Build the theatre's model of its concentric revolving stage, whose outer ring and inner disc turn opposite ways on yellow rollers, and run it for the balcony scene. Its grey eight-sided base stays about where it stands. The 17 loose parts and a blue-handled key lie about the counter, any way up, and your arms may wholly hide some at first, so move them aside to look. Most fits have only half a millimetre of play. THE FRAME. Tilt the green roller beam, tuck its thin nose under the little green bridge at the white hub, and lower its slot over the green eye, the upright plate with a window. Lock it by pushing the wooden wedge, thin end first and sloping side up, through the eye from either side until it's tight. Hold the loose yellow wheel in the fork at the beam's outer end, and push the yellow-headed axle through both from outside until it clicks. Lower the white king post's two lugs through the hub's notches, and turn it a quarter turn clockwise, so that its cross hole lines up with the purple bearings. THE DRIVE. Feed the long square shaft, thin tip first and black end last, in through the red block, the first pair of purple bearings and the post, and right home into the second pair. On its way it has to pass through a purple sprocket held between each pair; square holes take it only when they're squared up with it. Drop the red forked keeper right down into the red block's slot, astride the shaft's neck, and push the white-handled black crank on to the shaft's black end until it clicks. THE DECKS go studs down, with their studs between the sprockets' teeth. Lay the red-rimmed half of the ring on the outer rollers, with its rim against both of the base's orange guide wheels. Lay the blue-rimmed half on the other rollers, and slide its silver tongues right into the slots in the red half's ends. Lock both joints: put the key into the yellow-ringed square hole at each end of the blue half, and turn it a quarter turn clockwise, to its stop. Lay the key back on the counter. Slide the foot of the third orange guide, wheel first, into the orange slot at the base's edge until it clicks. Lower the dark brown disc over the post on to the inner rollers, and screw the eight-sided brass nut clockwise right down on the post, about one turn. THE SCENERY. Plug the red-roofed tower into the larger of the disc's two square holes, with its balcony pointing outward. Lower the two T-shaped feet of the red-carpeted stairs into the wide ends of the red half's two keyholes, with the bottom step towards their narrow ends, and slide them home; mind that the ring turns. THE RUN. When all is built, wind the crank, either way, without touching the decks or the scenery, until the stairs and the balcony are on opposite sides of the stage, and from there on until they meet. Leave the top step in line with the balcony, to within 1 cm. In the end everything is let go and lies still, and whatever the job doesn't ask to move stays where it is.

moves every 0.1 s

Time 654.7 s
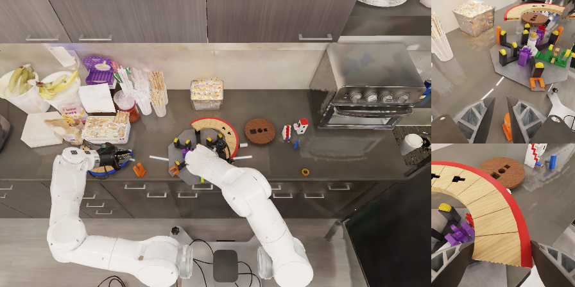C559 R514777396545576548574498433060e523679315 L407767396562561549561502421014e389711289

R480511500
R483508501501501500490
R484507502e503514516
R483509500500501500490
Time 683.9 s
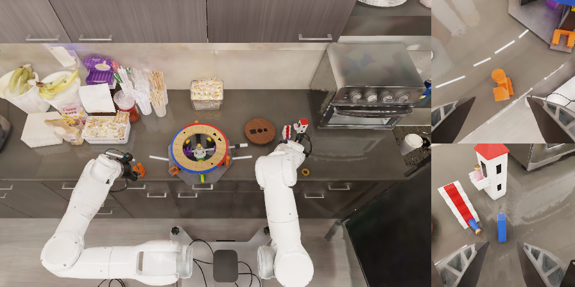C559 R604795420535574558585500448032e549690336 L405788385516588544581513443066e387715278

L496511493499491493500
L498506496499495496500
L499506496499497497500
Re508496499 L500507496499496495500e501493499
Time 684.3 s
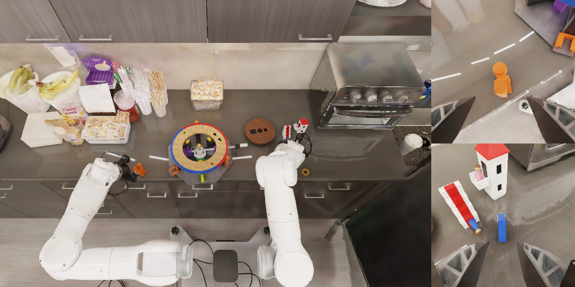C559 R604795420535573558586500448032e549690336 L405790384519587545586507450066e387713277

Re508496499 L498508495499495495500
L498508495499495496500
L499509495499495496500
L500506497499497497500
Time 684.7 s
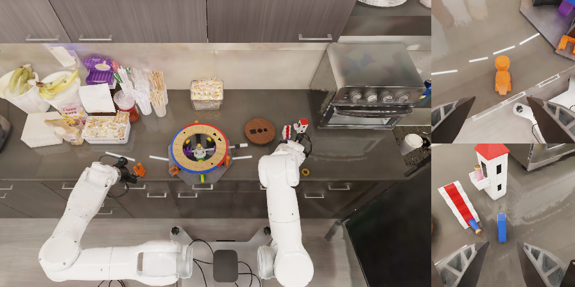C559 R604795420535573558585500448032e551689335 L404792383521586546590502456066e388711277

L501503497
L501502498
L501502498
L501502498
L501502498
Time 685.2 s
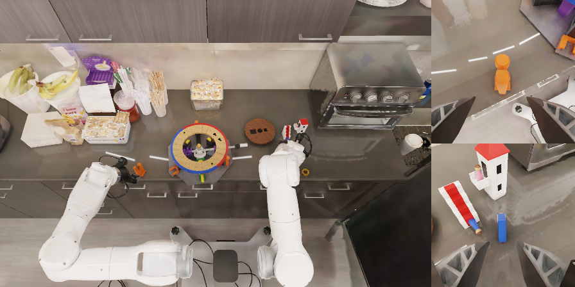C559 R604795420535573558586500448032e551689335 L404793382521586546590501456066e388711277

L501502499
hold
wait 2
L500500499500500500465
L500500500500500500465
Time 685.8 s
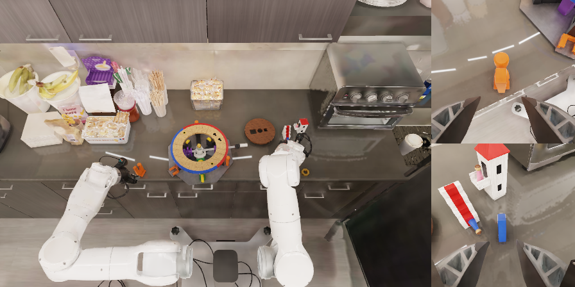C559 R604795420535573558586500448032e551689335 L404793382521586545590501456044e388711277

L500499500500500500478
L500499501500500500495
hold
hold
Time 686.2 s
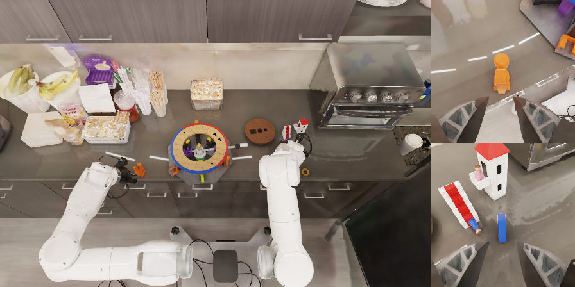C559 R604795420535573558586500448032e551689335 L404793382521586546590501456032e388712277

hold
L502510504
L504518508
L505517507
L503512507
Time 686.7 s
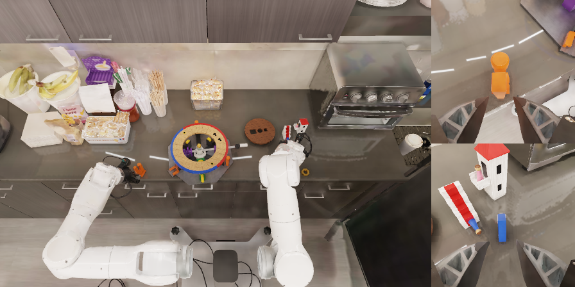C559 R604795420535573558586500448032e551689335 L406799385522586545590501456032e387719279

L502511506
L502510505
L501507504
L501505503
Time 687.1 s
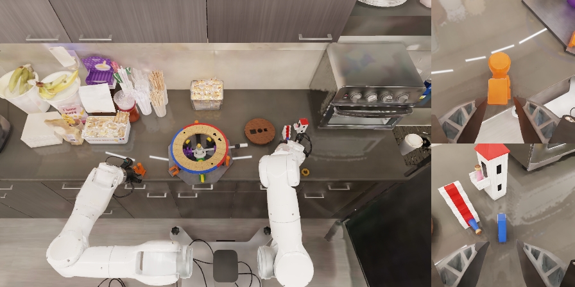C559 R604795420535573558586500448032e551689335 L406803387522586545590501456032e387724280

L500505503
L501505504
L501505504
L501504503
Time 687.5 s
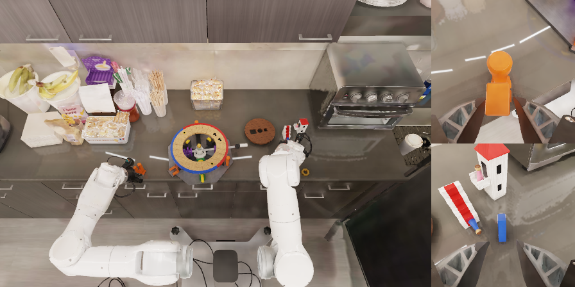C559 R604795420535573558586500448032e551689335 L407805388521587545590501456032e387727281

L500501502
hold
hold
hold
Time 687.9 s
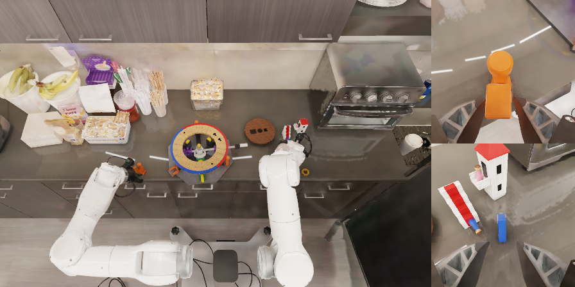C559 R604795420535573558586500448032e551689335 L407805388521587545590501456032e387728281

L500499501500500500469
L500499500500500500469
L500499500500500500483
L500500500500500500489
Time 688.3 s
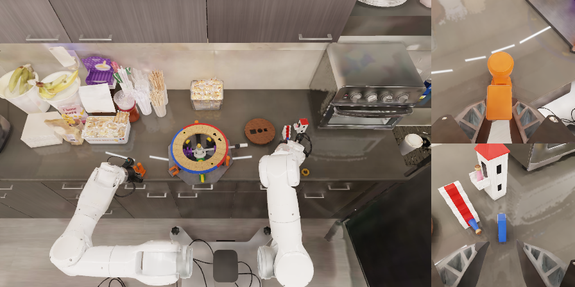C559 R604795420535573558586500448032e551689335 L407805388521587545590501456012e387728281

L500500500500500500489
L501500500500500500489
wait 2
L500485500
L500470500
L509471501501504500490
L519483498500509500490
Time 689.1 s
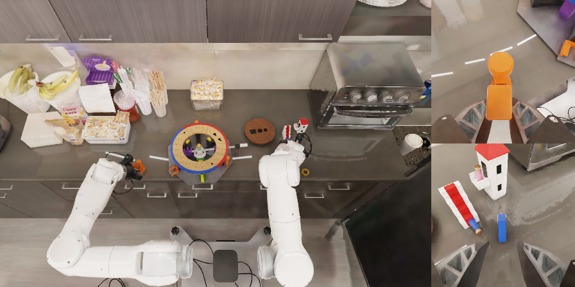C559 R604795420535573558586500448032e551689335 L409796388523587544588500453012e387725281

L528496496499513501490
L533503497500514501490
L527506497500511500490
L526505498500511500490
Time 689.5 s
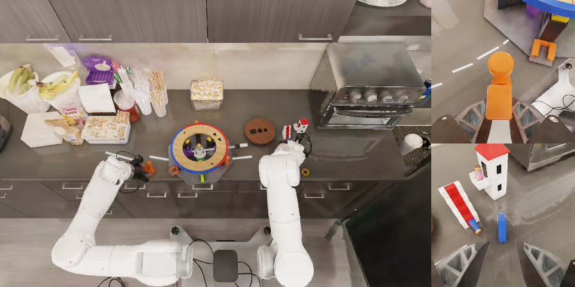C559 R604795420535573558586500448032e551689335 L421797386530587539578501437012e387731283

L528506497500511500490
L527506496500510499490
L517503498500507500490
L514503498500506500490
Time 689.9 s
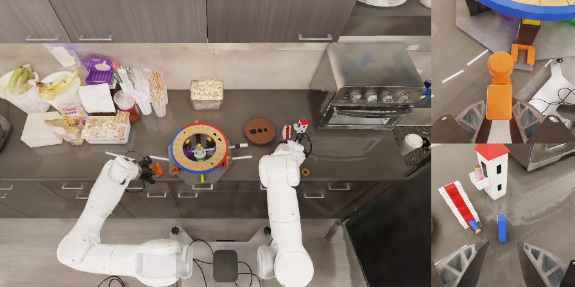C559 R604795420535573558586500448032e551689335 L430799385535587535569501428012e388737286

L513503498500506500490
L513504498500506499490
L511503499500505499490
L507503499500504500490
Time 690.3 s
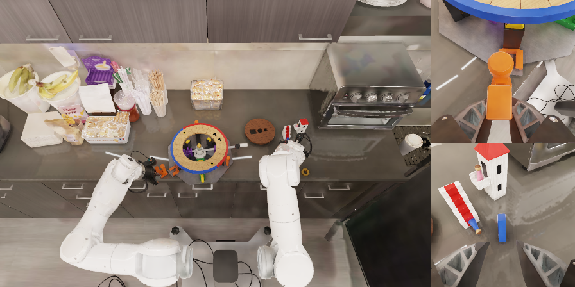C559 R604795420535573558586500448032e551689335 L434800384538587532564500423012e388739287

L507502499500503500490
L507502499500503500490
L508502499500503500490
L506502499500503500490
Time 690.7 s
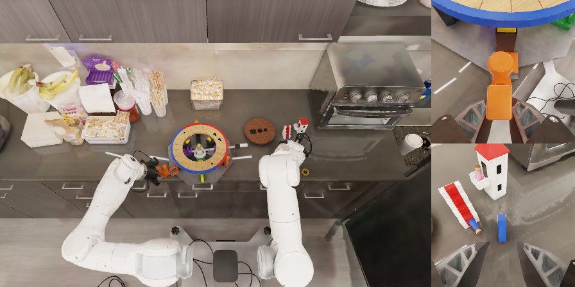C559 R604795420535573558586500448032e551689335 L437800384539587531560501420012e389740288

L503501499
hold
hold
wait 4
L502503499
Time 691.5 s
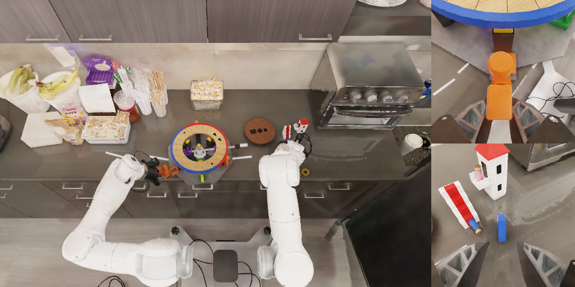C559 R604795420535573558586500448032e551689335 L438801384539587530560501420012e389741289

L504505499501500499490
L505506498
L503504499500499499490
L503503501
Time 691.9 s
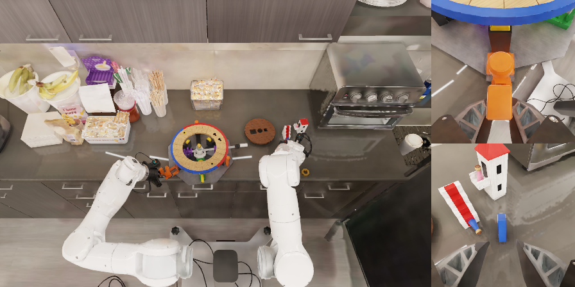C559 R604795420535573558586500448032e551689335 L439803384541586531560500420012e389741288

L504503502
L503502502
L503500502
L503500503
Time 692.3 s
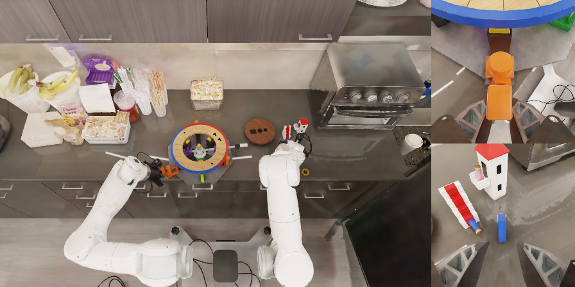C559 R604795420535573558586500448032e551689335 L441804385541586531560500420012e390742289

L504500503
L505499503e500498503
L506499503e500498504
L506499503
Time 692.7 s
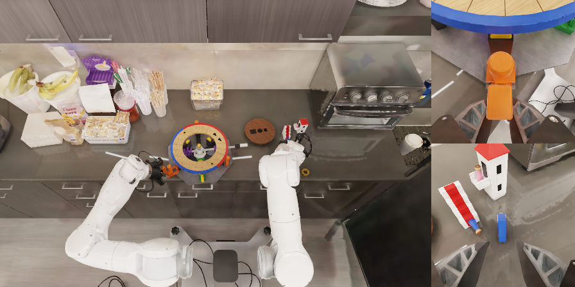C559 R604795420535573558586500448032e551689335 L442804386540586531560501420012e390743291

L508499504
L508499504
L508499503
L507499503
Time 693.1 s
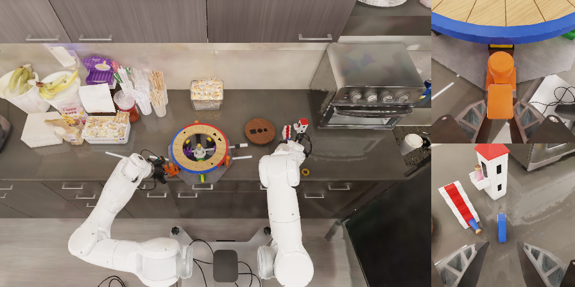C559 R604795420535573558586500448032e551689335 L444804388540586531560501420012e391745293

L507499502
L506499502
L506499502
L506499502
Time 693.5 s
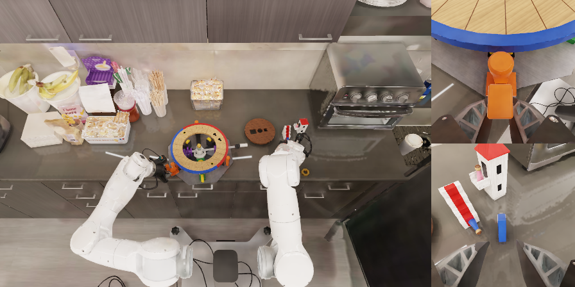C559 R604795420535573558586500448032e551689335 L446804389540586531560501420012e392746294

L505499501e499496502
L503499500e499495501
L500500500500500500490
hold
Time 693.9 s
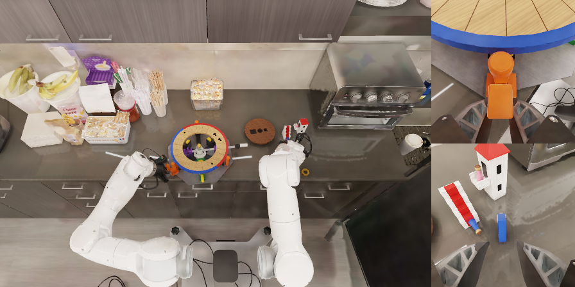C559 R604795420535573558586500448032e551689335 L446804389540586531561500420012e392745295

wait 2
L500500500500500500514
L500500500500500500511
L500500500500500500508
hold
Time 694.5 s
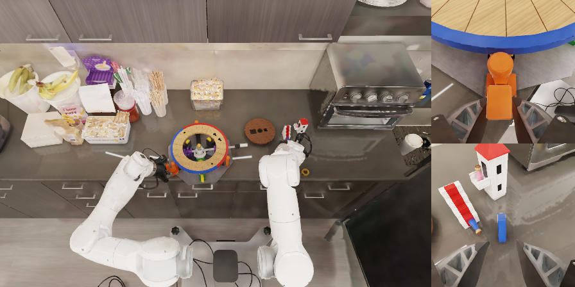C559 R604795420535573558586500448032e551688335 L446804389540586531561500420022e392745295

hold
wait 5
R504478497499493500540 L496486497
R508455493497487501540 L492473493
R514450492499488501531 L486475491501499500500
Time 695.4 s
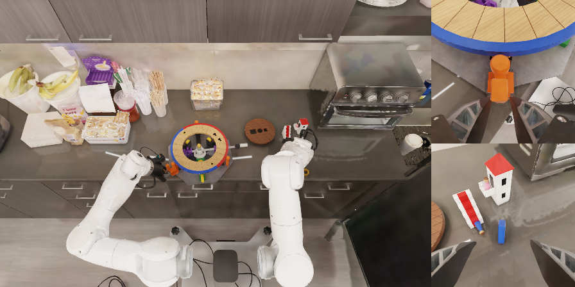C559 R605784418527575560592500460070e552683331 L444797387540586531561500421022e390741293

R511460492499489501512 L484486488501498500500
R507472492498491501500e494491492 L485493488500497500500
R506474494499490501500e490497496 L490511491
R505476492499488500500 L493528494
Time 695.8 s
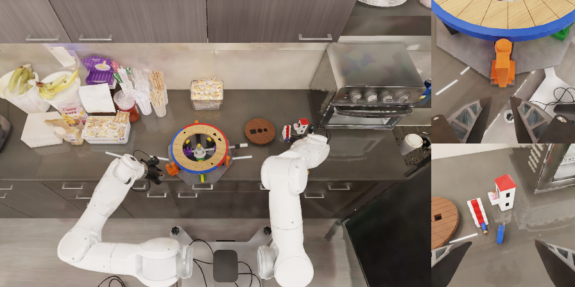C559 R607772415514577562597501476077e551678327 L439798384539586533563501422022e388736287

R506478492499490500500 L495532493499499500500
R502480491500488501500e497500499 L496517496
R498480490500483501500e487510508 L498505498
R497485487499482500500
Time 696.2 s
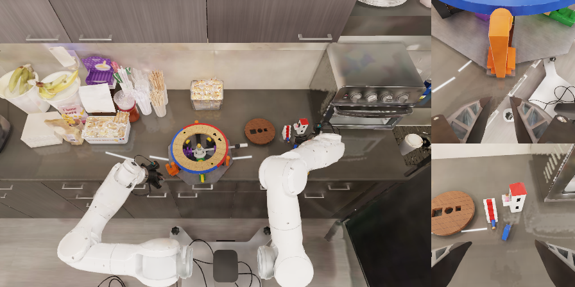C559 R605764411498578563600504498077e549679327 L438804382539586533563501423022e388736286

R493489486500483500500
R487493486501483500500e488517511
R483497485501483500500e490515509
R477500486501482500500
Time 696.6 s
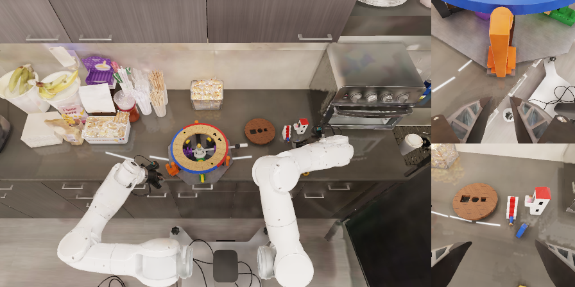C559 R598761406481576562597504525077e545684331 L438804382539586533564501423022e388736286

R473501486502482501500
R469502487503483502500e491508503
R466503488504484502500e489508503
R479504492502490501500
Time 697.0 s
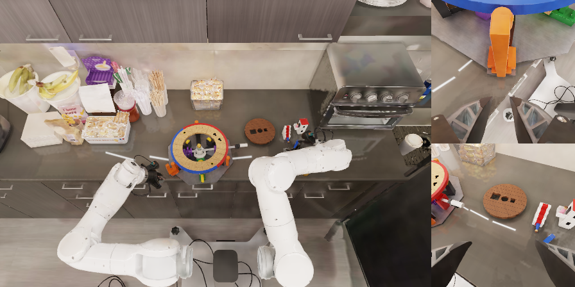C559 R586762401464573559588504548077e543686331 L438804382539586533564501423022e388736286

R478503493502491502500
R469503491504487502500
R473503492503490502500
R473504493503491502500
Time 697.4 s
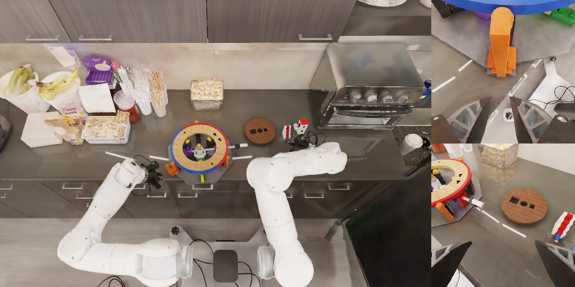C559 R576763398454569556579504561077e541685331 L438804382539586533564501423022e388736286

R468505493504488502500
R467505493504488502500
R482502496502494501500
R486502497502496501500
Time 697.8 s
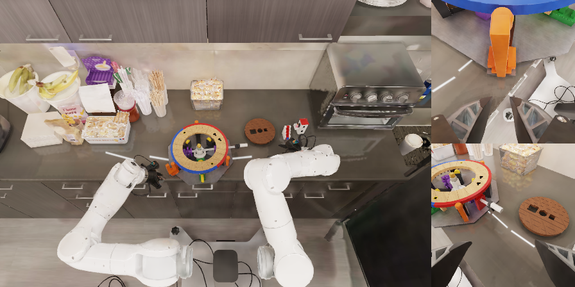C559 R566765396446566553571502570077e539685330 L438804382539586533564501423022e388736286

R483503496503495501500
R482504496502495501500
R486503497501496501500e502495497 Le499495501
R488502498501496501500e503494497 Le499495501
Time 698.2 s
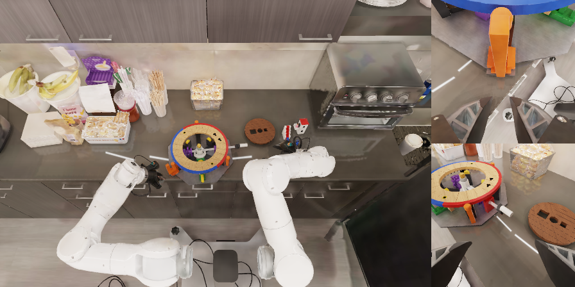C559 R560766394442564551566501575077e539684329 L438804382539586533564500423022e388735286

R491501498502497501500
R493501498
R493501499501498501500
R492501499
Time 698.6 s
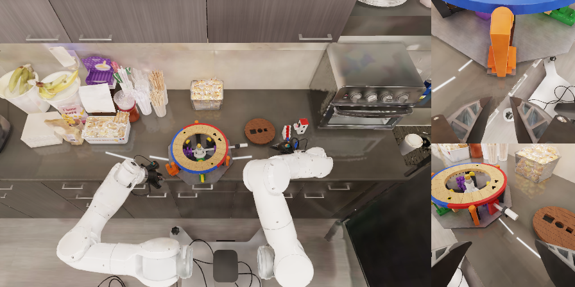C559 R557767394440562550564500577077e539684329 L437804382539586533564501423022e388735286

R492501499501498501500
R494501499
R497500500
R499500500
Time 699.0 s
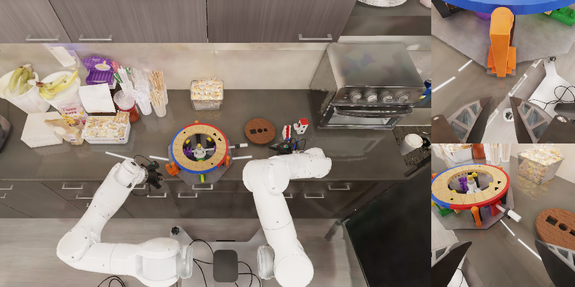C559 R555767393439562550563500578077e538684329 L438804382539586533564501423022e388735286

hold
hold
L502500502500500500479
L505500504500500500479
L507500504500500500491
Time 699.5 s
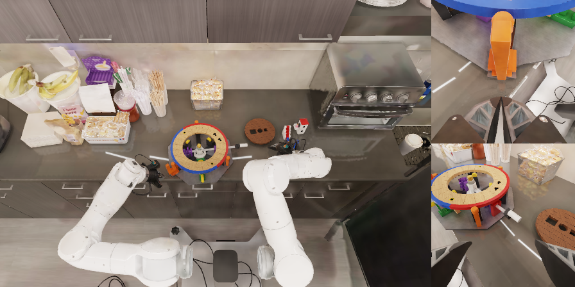C559 R555767393439561550563500578077e538684329 L439804383539586533564501423000e388736287

L505500503
L502500502
hold
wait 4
L503500502
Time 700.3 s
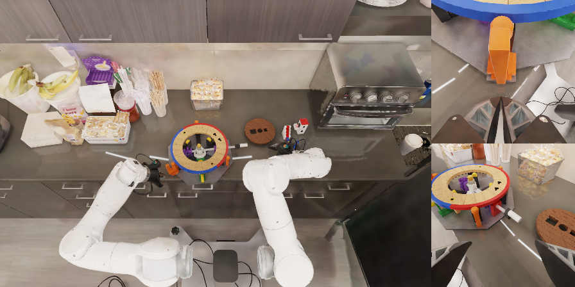C559 R555767393439561550563500578077e538684329 L440804384539586533564501423000e388737288

L505500503
L505500503
L504500504
L503500503
